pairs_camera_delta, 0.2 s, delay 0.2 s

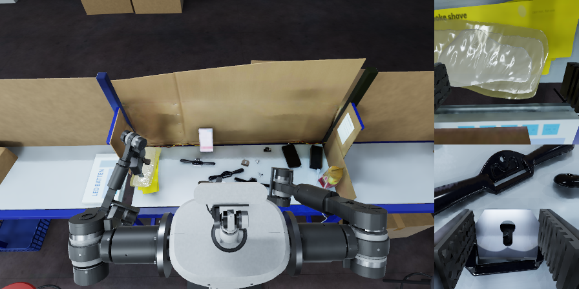R 25 214 1362, 31 -14 94, 94 19 -28, 43. L -394 127 1330, 1 57 82, 0 82 -57, 80. Camera 1281, -2 -56 -83

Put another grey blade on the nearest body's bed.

R: position x=+2 y=+2 z=+5 rotation rx=-1.0 ry=-7.7 rz=-1.1 grip=-5 | L: position x=+0 y=+0 z=+0
